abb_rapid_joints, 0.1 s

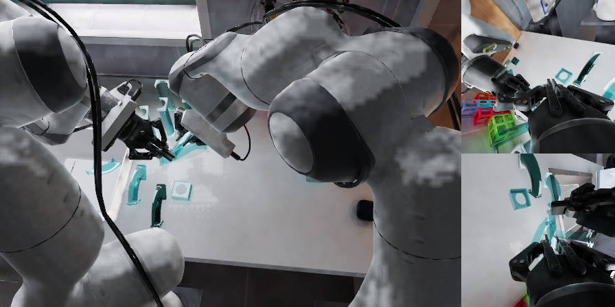R joints 32 25 8 -122 70 152 -8, 443 225 295, -4 61 -79, 28 76 58, 18. L joints 32 14 -7 -135 -37 107 16, 376 245 317, -22 -74 -63, -60 61 -51, 7. Camera -106 -12 1117, 53 11 -84, 10 -99 -6
T_ROB_R: MoveAbsJ [32.5,24.5,8.5,-121.7,69.7,151.9,-8.1], vmax, fine, tool0;
T_ROB_R: g_MoveTo 18.3;
T_ROB_L: MoveAbsJ [31.9,14.3,-7.0,-135.1,-37.2,107.0,15.5], vmax, fine, tool0;
T_ROB_L: g_MoveTo 7.4;

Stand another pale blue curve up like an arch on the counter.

T_ROB_R: MoveAbsJ [32.5,24.2,8.4,-122.0,69.8,151.8,-8.2], vmax, fine, tool0;
T_ROB_R: g_MoveTo 0.2;
T_ROB_L: MoveAbsJ [31.9,14.0,-7.0,-135.3,-37.2,106.8,15.5], vmax, fine, tool0;
T_ROB_L: g_MoveTo 2.2;
